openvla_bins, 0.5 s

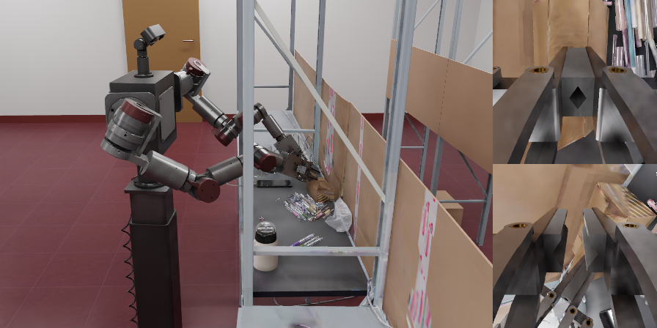R 274 43 1982, 71 25 66, -34 94 1, 12. L 264 56 2071, 59 79 15, -80 60 3, 0. Camera 855, 0 -94 -34

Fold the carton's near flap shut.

128 126 129 128 128 128 40 149 132 135 128 128 128 0
